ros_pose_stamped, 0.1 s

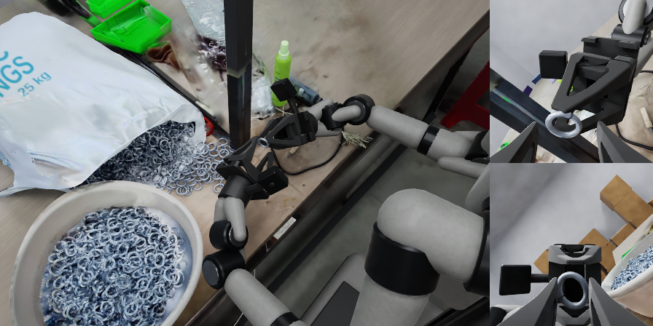R 415 46 223, 17 90 40, 69 19 -70, 24. L 410 69 222, 26 -97 0, -68 -18 -71, 46. Camera 98 488 1019, 34 -40 -85, -76 -65 0
right_pose: {position: {x: 0.4154, y: 0.0462, z: 0.2227}, orientation: {x: -0.529, y: -0.137, z: -0.358, w: 0.758}}
right_gripper: {position: 0.0237}
left_pose: {position: {x: 0.4096, y: 0.0694, z: 0.2223}, orientation: {x: 0.352, y: -0.613, z: 0.683, w: 0.182}}
left_gripper: {position: 0.0457}

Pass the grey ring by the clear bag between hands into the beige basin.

right_pose: {position: {x: 0.4155, y: 0.0461, z: 0.2224}, orientation: {x: -0.528, y: -0.137, z: -0.357, w: 0.758}}
right_gripper: {position: 0.0180}
left_pose: {position: {x: 0.4108, y: 0.0680, z: 0.2232}, orientation: {x: 0.350, y: -0.611, z: 0.687, w: 0.182}}
left_gripper: {position: 0.0410}
